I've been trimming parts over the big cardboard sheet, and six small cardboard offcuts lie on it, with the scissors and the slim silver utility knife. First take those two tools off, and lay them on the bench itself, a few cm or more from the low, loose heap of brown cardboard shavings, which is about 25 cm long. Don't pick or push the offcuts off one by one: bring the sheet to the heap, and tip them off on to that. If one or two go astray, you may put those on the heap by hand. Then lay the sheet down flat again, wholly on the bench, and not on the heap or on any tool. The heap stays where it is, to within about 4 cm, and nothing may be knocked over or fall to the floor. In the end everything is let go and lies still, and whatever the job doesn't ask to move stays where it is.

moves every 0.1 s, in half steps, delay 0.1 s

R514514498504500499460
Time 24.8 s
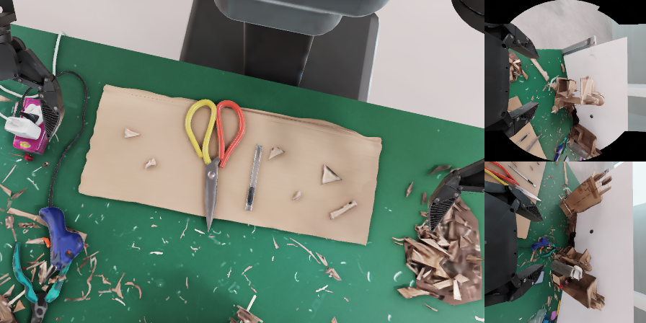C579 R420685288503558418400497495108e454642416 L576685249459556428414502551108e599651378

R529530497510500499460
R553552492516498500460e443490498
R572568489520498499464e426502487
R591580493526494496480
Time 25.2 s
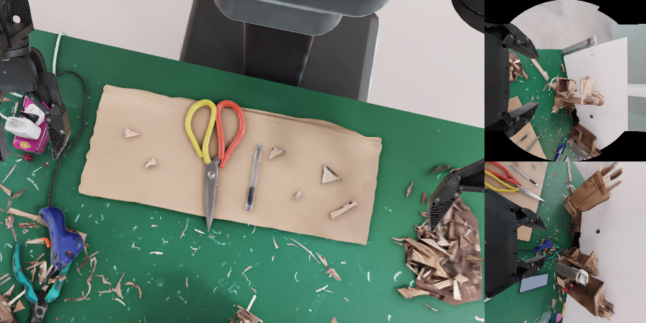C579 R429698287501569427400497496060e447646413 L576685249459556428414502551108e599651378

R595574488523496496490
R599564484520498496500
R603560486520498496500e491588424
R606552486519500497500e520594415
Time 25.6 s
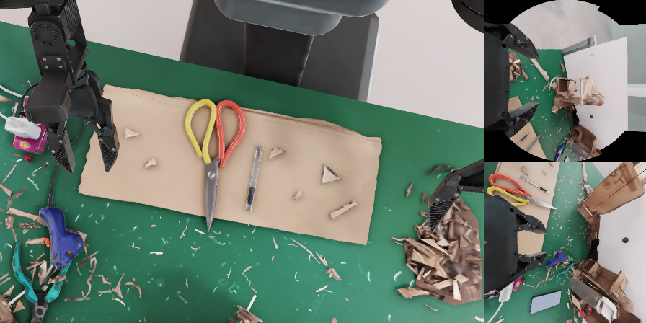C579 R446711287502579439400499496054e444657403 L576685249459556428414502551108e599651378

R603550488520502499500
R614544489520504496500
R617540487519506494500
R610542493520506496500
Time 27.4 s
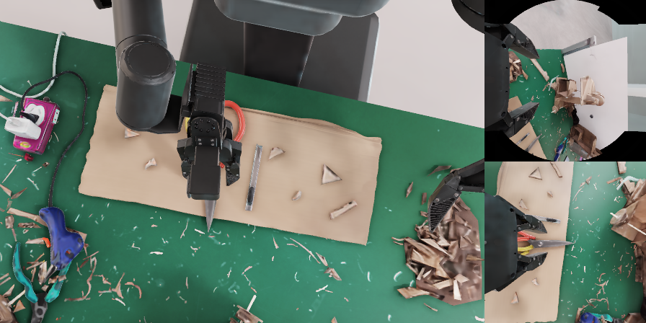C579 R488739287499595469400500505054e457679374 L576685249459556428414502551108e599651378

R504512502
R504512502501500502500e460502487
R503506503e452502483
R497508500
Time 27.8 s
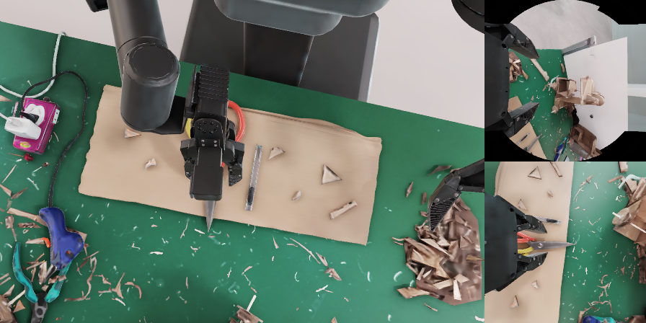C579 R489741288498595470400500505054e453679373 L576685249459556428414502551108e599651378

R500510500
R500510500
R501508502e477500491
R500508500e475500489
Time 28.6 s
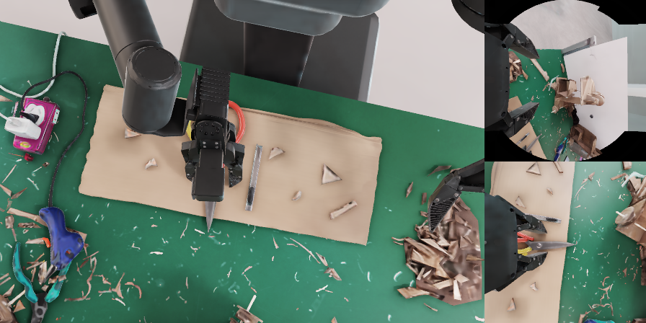C579 R489743287498595469400500505054e448679371 L576685249459556428414502551108e599651378

R500500500
hold
hold
hold
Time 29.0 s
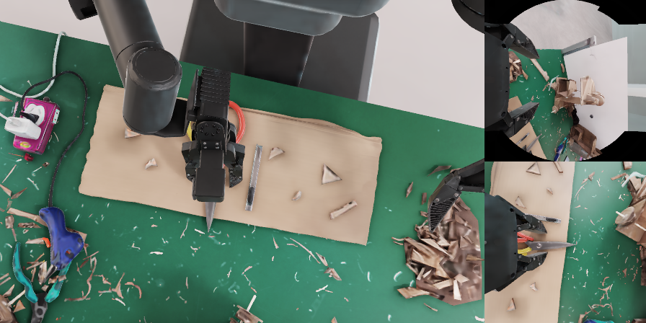C579 R489743287498595469400500505054e448679371 L576685249459556428414502551108e599651378

R500498500499500498460
R500496500499500498460
R497498503500500500460
R497502505501500502473
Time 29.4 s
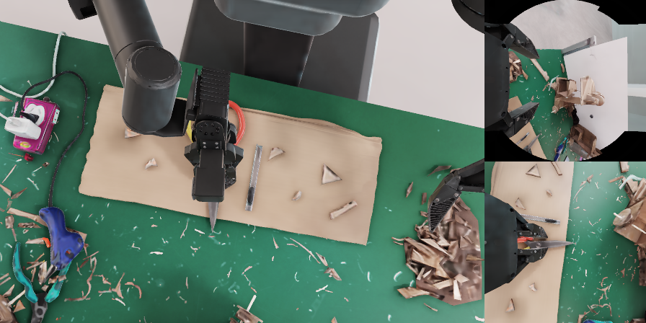C579 R490742287499595468400501505026e447679371 L576685249459556428414502551108e599651378

R495502504501500502475
R498502504501500502475
R498502504501500502475
hold
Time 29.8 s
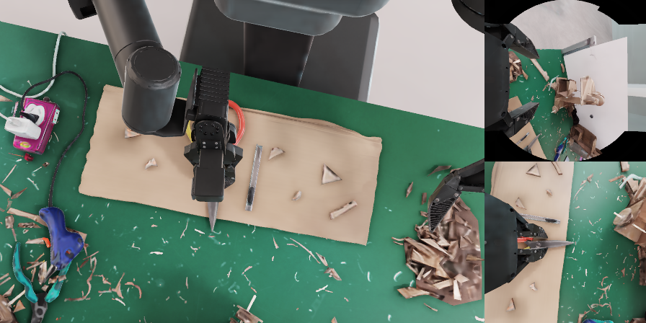C579 R489742287499595469400500505026e448679371 L576685249459556428414502551108e599651378

hold
hold
R498482501 L485516507504498499460
R500464500 L471532512509496495460
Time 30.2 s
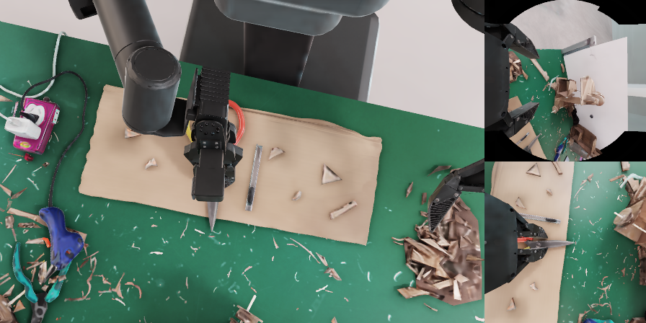C579 R488742288497595470400499504026e448679370 L576686249460557428413502550104e600651377

R499452472497498497490 L443556525518496493460e536486490
R496450449497494497490 L422574532522496492460e545496475
R480466409496492498490e465514401 L409582544525498492465
R478484385496488498490e442506373 L404578542525496492475
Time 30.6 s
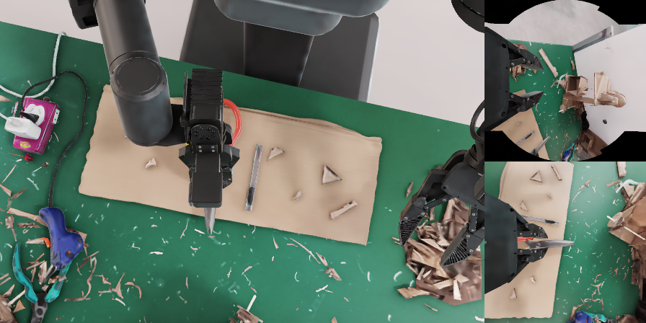C579 R487735278502596471400501498026e447681358 L562704257470572437410502544044e602655372

R462490375495484504490 L399568542523496493488
R464488378497484503490 L395560540520496496500e454572450
R459488380496476501490e435466374 L393554544520492499500e429560469
R454490381496466501490e419448374 L395554550521488500500
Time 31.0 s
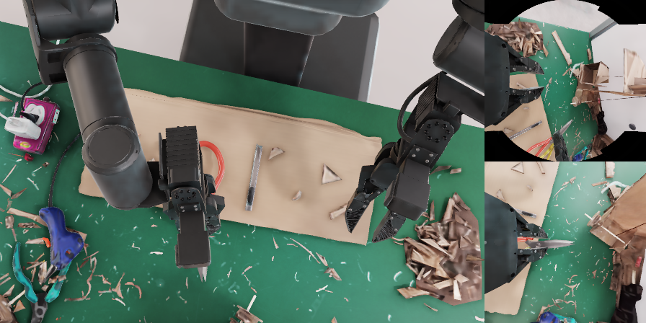C579 R483735259506596472401502485026e438678338 L546716265478581446408501539036e594665366

R442490389495464504490 L391548554520486502500
R447488398494466502490 L392546558520486502500
R457490416496472501490 L390546562521486503500
R464494430497474503490e439424431 L397544558520486502500
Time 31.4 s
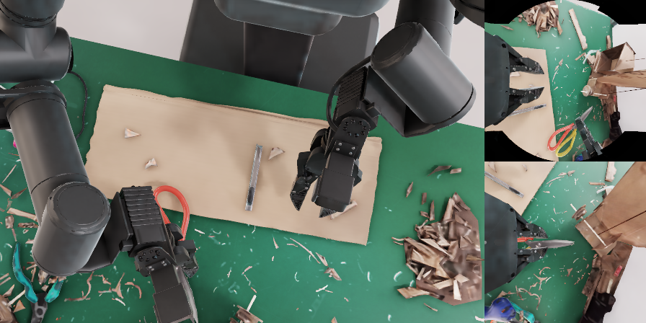C579 R472736240514596474409502459026e425667318 L523726277485589457403496526036e577671364

R480510454497484503490e451442455 L415548551520486499500
R480524470495496504490 L422546548517490499500
R497526490 L445542534512494498500
R500518494 L455540528507498499500
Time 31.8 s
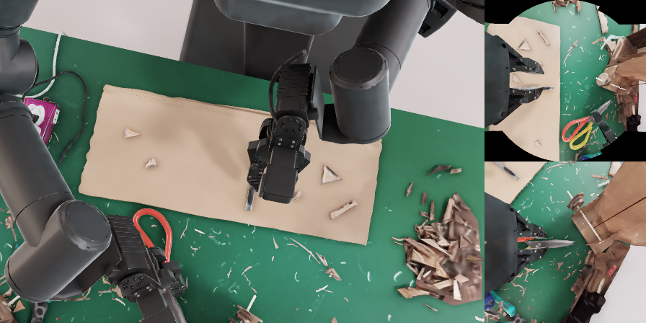C579 R469741236513596474410500455026e420660312 L511734285489593465402495518036e574674361

R504508492e491486492 L475532516503498497500e512510480
R505506493e489484491 L482522513502498499500e519512476
R502500493 L493510504
R503496495 L495502504
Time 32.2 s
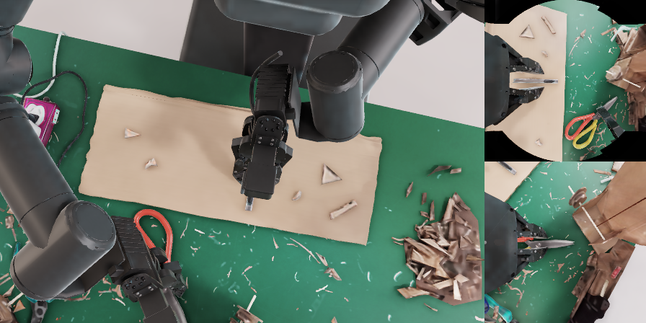C579 R469743235513595473410500455026e419659312 L507739287491594466401496517036e575675358

R503494495
R503494495
R503494495
R503494495
R503496495
R502496496
hold
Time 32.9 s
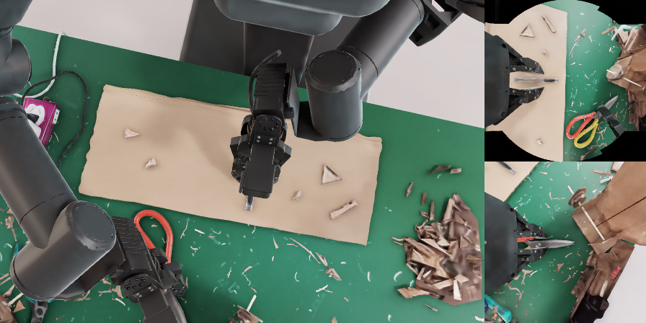C579 R469743235513595473411500455026e419659312 L507739288490594466401496517036e576675358

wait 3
L500506500
L500510500503500500500
L500510500
L502508499e526510475
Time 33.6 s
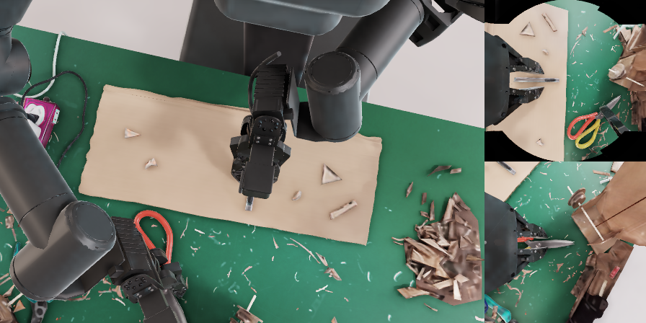C579 R469743235514595473411500455026e419659311 L507741288490594467402496517036e577676357

L502508499e534510469
L500508497
L497508500
L499508498
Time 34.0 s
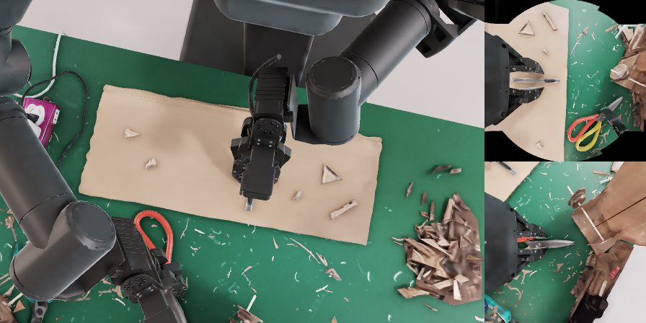C579 R469743235514595473411500455026e419659311 L507742288490594468401495516036e581677353

L502508499e519506479
L500500500
hold
hold
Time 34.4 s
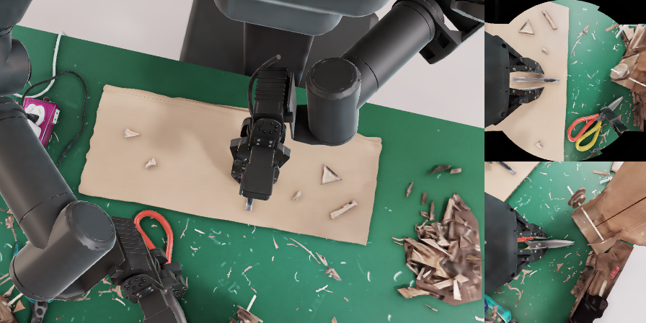C579 R469743235514595473411500455026e419659311 L507742288490594467401495516036e582678351

hold
R500500500500500500517 L500500500500500500463
R500500500500500500517 L500500500500498500463
R500500500500500500515 L498500501501500502474
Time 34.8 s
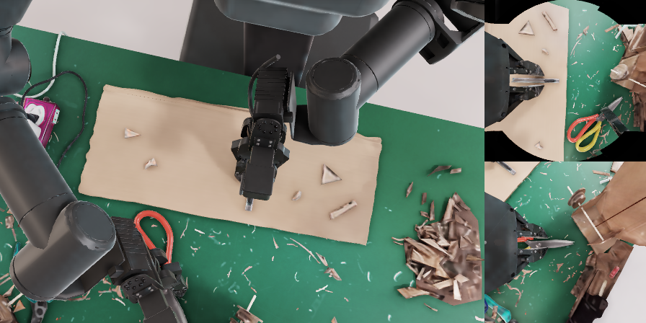C579 R469743235514595473411500455038e419659311 L507742288491594467401496516012e582678351

R500502503500500500507 L498500501501500502489e508502494
R500502503 L498500501500500500489e508502494
L500500500500500500489
hold
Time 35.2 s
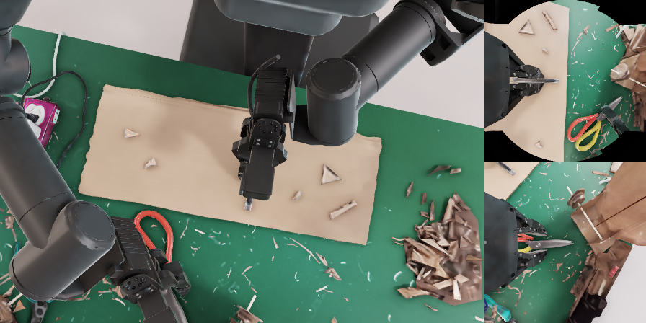C579 R469742234514595472411500455042e419659312 L507742288490594467401495516012e583678351

hold
hold
hold
hold
hold
